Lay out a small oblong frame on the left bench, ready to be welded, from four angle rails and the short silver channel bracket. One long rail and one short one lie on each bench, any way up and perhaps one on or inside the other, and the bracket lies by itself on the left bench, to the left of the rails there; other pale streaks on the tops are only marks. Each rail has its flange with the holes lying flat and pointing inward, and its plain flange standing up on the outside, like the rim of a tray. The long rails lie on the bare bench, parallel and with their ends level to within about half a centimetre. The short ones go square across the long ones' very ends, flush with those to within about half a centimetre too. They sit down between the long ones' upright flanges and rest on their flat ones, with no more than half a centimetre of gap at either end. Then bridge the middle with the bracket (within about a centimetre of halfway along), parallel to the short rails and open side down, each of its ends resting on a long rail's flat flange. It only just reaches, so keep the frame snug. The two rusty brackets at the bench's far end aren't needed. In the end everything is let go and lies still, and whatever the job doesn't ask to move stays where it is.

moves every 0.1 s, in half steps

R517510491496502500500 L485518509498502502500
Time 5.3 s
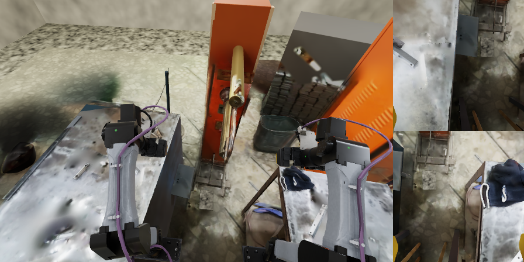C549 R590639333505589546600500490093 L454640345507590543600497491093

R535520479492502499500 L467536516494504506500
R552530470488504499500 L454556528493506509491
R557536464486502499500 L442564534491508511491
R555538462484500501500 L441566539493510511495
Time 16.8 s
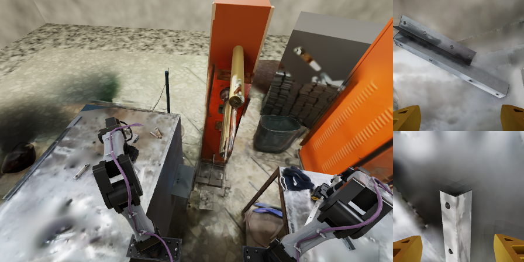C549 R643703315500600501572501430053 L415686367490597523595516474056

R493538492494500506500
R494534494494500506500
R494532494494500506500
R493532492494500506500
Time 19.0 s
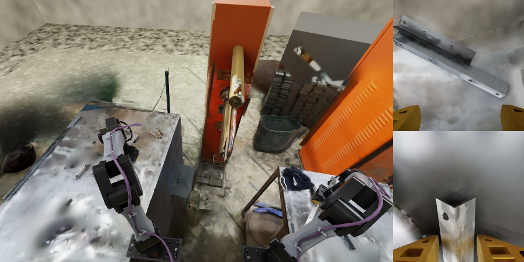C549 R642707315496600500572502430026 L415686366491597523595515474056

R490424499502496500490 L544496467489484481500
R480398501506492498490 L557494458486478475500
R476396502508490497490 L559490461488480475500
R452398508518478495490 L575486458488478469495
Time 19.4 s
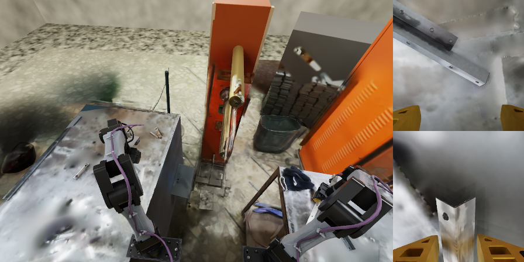C549 R640701315496600499573503432026 L420687361497599514598506482055

R435408513526468494490 L585480452487476465495
R437430511524470496490 L573480458490480469500
R425440512528466498490 L579476452489478467480
R421446514530462500490 L586474443487474465480
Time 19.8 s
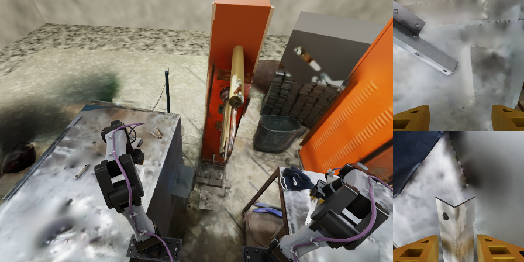C549 R631693316497600508581507442026 L428687357508599508599493492037

R435454513526468498490 L576476450490478469490
R435446521534464495490 L584478442485476465495
R430446525538462493490 L590482437483474461495
R441454518532468494490 L578486444485478467500
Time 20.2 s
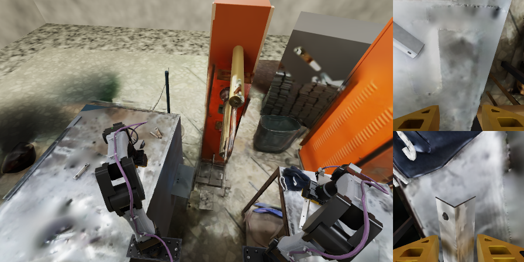C549 R620689317495598518589513456026 L436686351520598504598480503027

R436450523536466493490 L586482439483478463500
R432450525540462493490 L592478439483474461500
R441460518534468495490 L578480446485480467500
R435454521538466493490 L586478439483478463500
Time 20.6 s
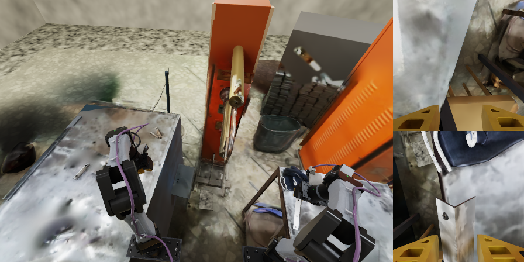C549 R610686318492596528594516470026 L444685346532595500594469514027

R429452521542462493490 L592478437481474461500
R439460519536468493490 L578480444484478467500
R435454521540466493490 L584478442481476463500
R432454523543464491490 L590476441481474459500
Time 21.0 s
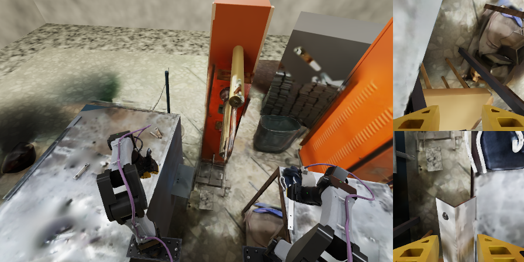C549 R601683319489592538597518486026 L453684340543590498587459526027

R413454521547456490490 L603476428476470454500
R405450521551454490490 L609472424474468452500
R407450523551454490490 L609470426474466450500
R409452523552454492490 L607470428474466450500
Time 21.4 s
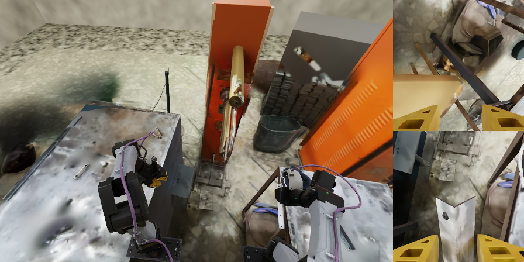C549 R586681319482585550598515509026 L465683331559580496574447541027

R409454521554454492490 L582472448481474459500
R409454519554454492490 L556474468486482471500
R409454517556454492490 L535478483493488481500
R411452519556456492490 L527482482493492484500
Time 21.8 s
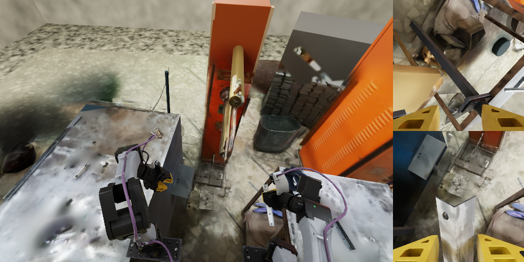C549 R572679319472575560594509533026 L471682328567574497566443549027

R411452517556456494490 L525484480495494486500
R411452517556458494490 L523486480495496488500
R413452517556460496490 L519488481495496490500
R415450516556462498490 L513490487495498492500
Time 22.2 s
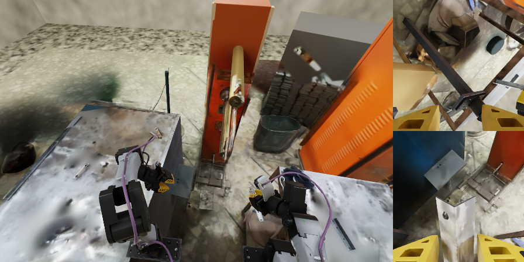C549 R556679317458565563582498557026 L473680327570572498563441551027

R421450516556464498490 L507494491496498496500
R425448518556466498490 L504498496
R425448518558468498490
R423444520560468500490
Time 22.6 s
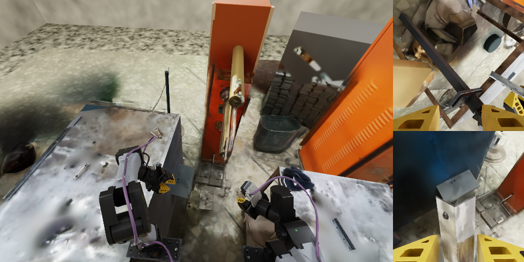C549 R543679315444555562567486573026 L474680326571570497561441552027

R423444518560468502490
R425440520560468504490
R425436520563466505490
R421438518563464505490
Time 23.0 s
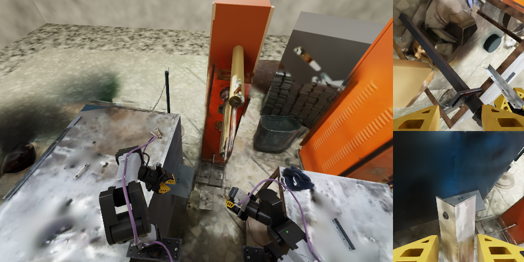C549 R531681314433547557551474582026 L474680326571570497561441552027

R421438514563462507490
R419436512565460511490
R419432512565458513490
R414428506565456517490
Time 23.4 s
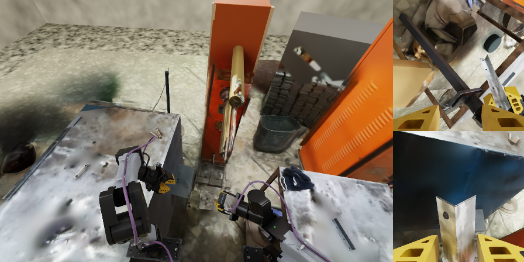C549 R520684314423542548533461586026 L474680326571570497561441552027

R412422501566450521490
R411420497566448525490
R413418494564446527490
R413418490564446529490
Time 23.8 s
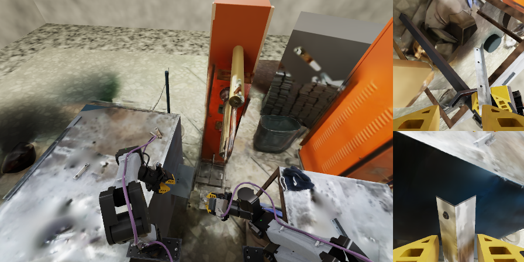C549 R509687312413536534514451586026 L474680326571570497561441552027

R413416488563444533490
R413410490565444537490
R413404494563444541490
R415398496564444545490
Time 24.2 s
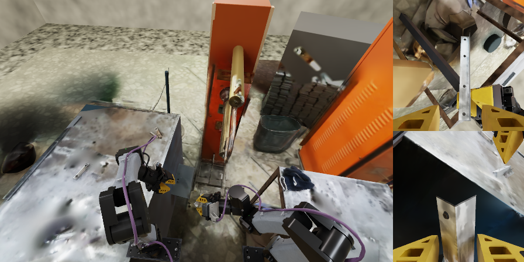C549 R498689310405528516497442581026 L474680326571570497561441552027

R438400497555456540490
R445410492553458538490
R453418489547460537490
R453432491543462533490
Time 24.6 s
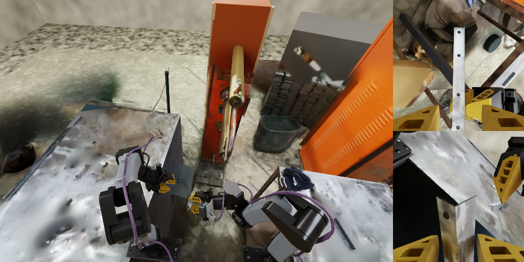C549 R491686310401517502490432573026 L474680326571570497561441552027

R465438493536470529490
R469436490536474529490
R471440492534476528490
R469444494534476526490
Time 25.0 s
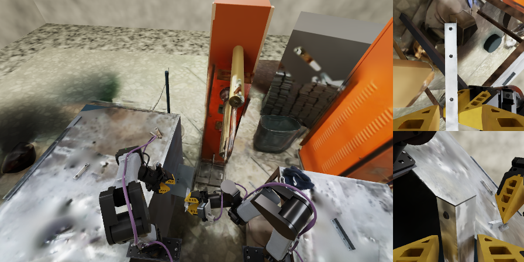C549 R488685308401511493487428568026 L474680326571571497561441552027

R472448496532476524490
R471450494532476524490
R475454494530478522490
R482456495526482520490
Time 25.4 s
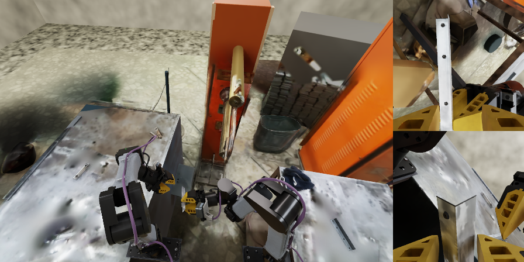C549 R485684308401507485485424563026 L474680326571571497561441552027

R488454497523488518490
R492456499521490516490
R492456501521492516490
R492458501519494515490
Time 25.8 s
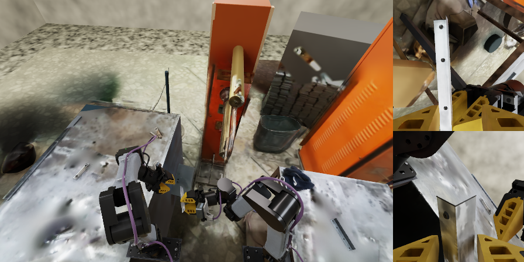C549 R484682307402504482486421560026 L474680326571571497561441552027

R492464503517496513490
R496476500513498509490
R498484500506498506490
R500490500
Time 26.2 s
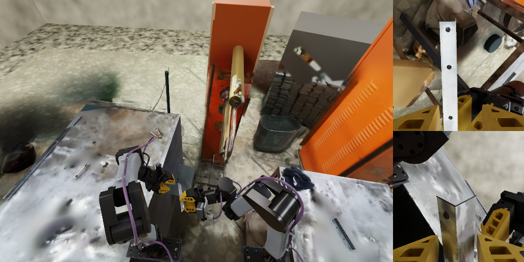C549 R484679308402501481488417555026 L474680326571571497561441552027

R500494500
hold
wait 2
L510514501
L522526504502502500500
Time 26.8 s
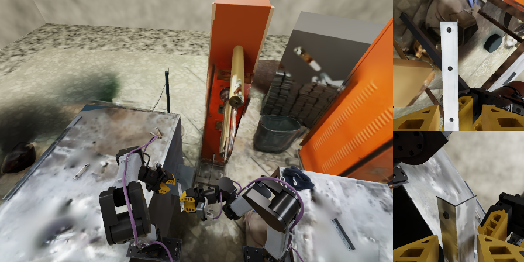C549 R483679308402501480488417554026 L475681325571571496562441552027

L529534508
L527532514506500502500
L519524519508498501500
L515518519508496499500
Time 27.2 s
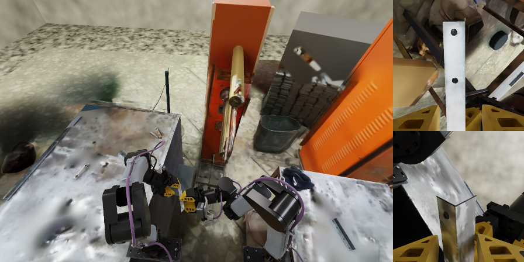C549 R483678308402501480489417554026 L479686324569572493564443551027

L513514517506496500500
L513512513506496498500
L511508513504496498500
L511506511
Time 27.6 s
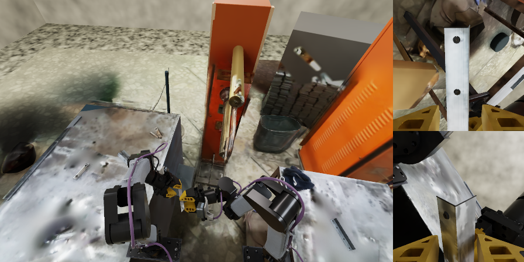C549 R483678308402501480489417554026 L481688324569572494564443552027

L513506511
L511504509
L509502509
L509500511504498496500
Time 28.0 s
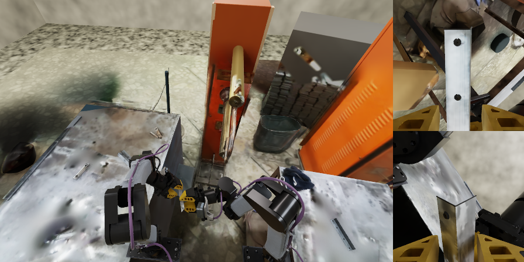C549 R483678308402501480489417554026 L482690324568573494564444552027

L509500509
L507498510
L505498510
L505498510504498496500
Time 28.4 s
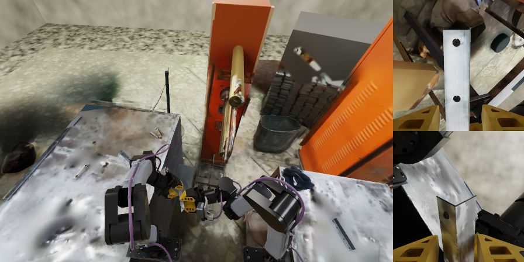C549 R483678308402501480489417554026 L482690324568573494565444552027

L505498510504498496500
L505498508
L504496506502498496473
L504498504502500496473
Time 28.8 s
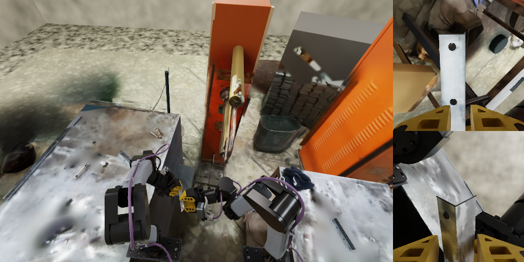C549 R483678307402501480488417555026 L482690325569572495563443552006

L502498502500500498490
hold
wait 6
R500500502500500500520
R500500500500500500520
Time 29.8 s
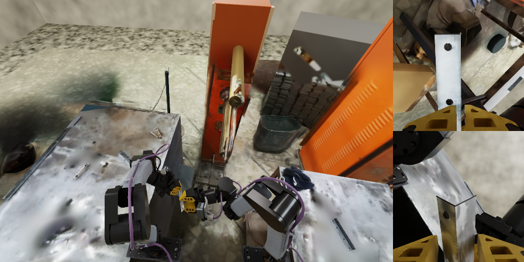C549 R483678307402501480488417555036 L483689325570572495563442552002

R500500502500500500518
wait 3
R525502506
R551502510
R550502522488506499500 L477502508503498508499
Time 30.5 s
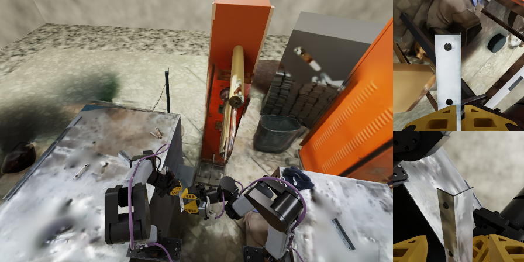C549 R487679309402501482489418556045 L483690325570572495563442552002

R538500529478508498500 L453506516503494516499
R504498526470508500500 L428508523504492526499
R484500523464508501500 L408510527505488534499
R472500526464510501500 L407510521501490536499
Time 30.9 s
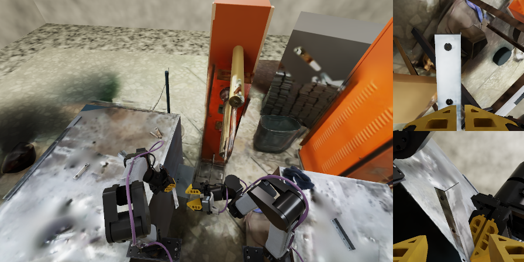C549 R489678312401500486491426567045 L473691330562579502566447552002

R464506533464514499500 L405512515499490536499
R458508533464516499500 L403514513499490538499
R458510533462516499500 L401514513499490538499
R461514535460518499494 L399514516499490538499
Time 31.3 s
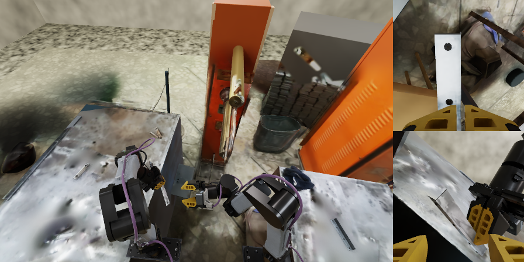C549 R484677316400499492494438578044 L460692333548587506571457556002

R462516535460518499494 L397514522501490540499
R462516533460518499500 L395514524501490542499
R462516533460518501500 L392512528503488542499
R464516533460518501500 L388512532505488544499
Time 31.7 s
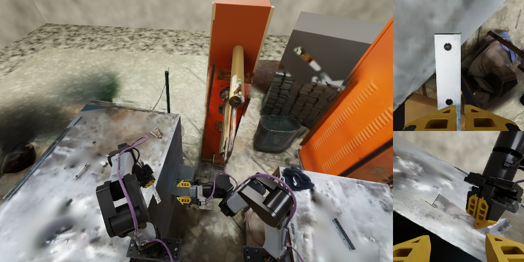C549 R479678319400498499500453588039 L447695336533594508574469559002

R464518533460518499500 L384512533507488544499
R466518533460518499500 L384510533507488546499
R464520533460518499500 L382508535507488546499
R466526531458518497500 L380508537507488546499
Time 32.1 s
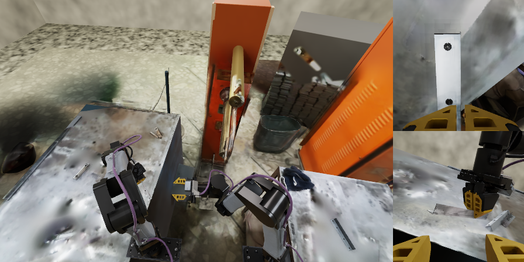C549 R474677322400497506507469595039 L433697340517598511575480563002

R466530531456520497500 L378506537509486545499
R466530531456520497500 L376506537510486547499
R468530530458518497500 L380502535510486547499
R464530533454520497500 L386512535507486546499
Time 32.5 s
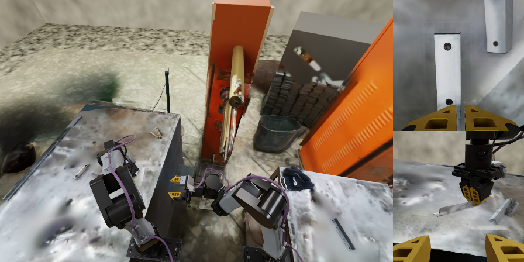C549 R470678325401499514514487598039 L421699344501599513575491566002

R462530535448522498500 L388522534509486543499
R459532535444524500500 L412516527507488534499
R459536535442524500500 L433504519506492528499
R459538537440526500500 L455494513505494520499
